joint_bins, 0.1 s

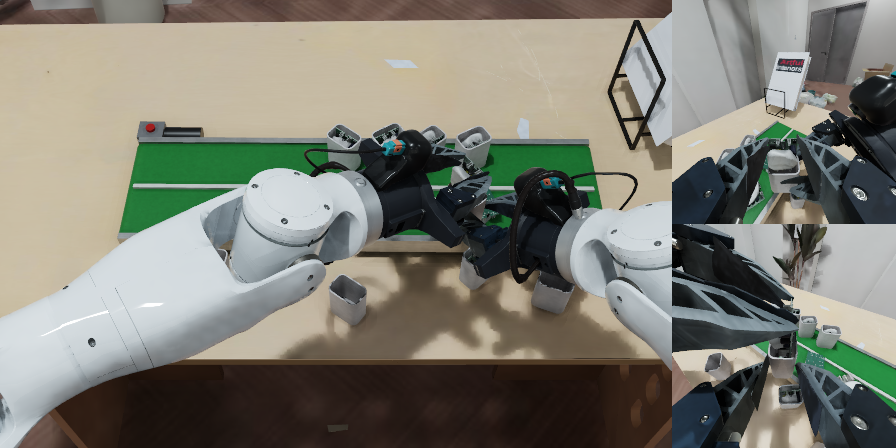R joints -57 -35 40 -101 56 30 4, 527 -122 140, 64 51 -58, 62 -78 0, 30. L joints 40 -61 -20 -92 -55 19 5, 533 -107 202, 59 -73 -34, -78 -62 -1, 33. Camera 3 -3 869, 57 4 -82, 4 -100 -2

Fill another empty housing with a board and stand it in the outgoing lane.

128 128 128 128 128 128 128 0 129 128 129 129 129 126 128 0
